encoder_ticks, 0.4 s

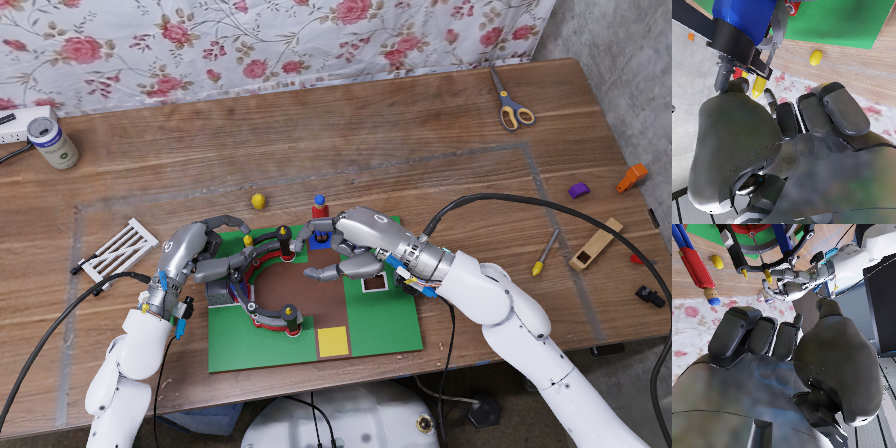R joints -61 -33 -14 -119 -15 17 17, 446 28 262, -4 81 -58, -96 -20 -21, 30, tips -67 -145 225, -65 -185 227, -24 -140 128, -9 -151 127, 10 -155 115. L joints 57 31 11 -85 14 -27 -3, 554 126 144, 12 -85 -51, 99 14 0, 27, tips -67 154 208, -65 190 208, -31 151 116, -11 156 108, 6 158 101. Camera 112 38 1037, 45 -8 -89, -17 -98 0
1354,1668,1890,697,1880,2238,2247,30,-67,-145,225,-65,-185,227,-24,-140,128,-9,-151,127,10,-155,115,2701,2396,2177,1077,2209,1743,2008,27,-67,154,208,-65,190,208,-31,151,116,-11,156,108,6,158,101

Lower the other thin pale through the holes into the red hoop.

1354,1668,1890,697,1880,2238,2247,33,-67,-146,225,-65,-185,227,-24,-140,128,-9,-151,127,10,-155,115,2706,2405,2168,1070,2198,1743,2000,30,-66,155,207,-65,189,208,-31,151,116,-11,156,108,6,158,101
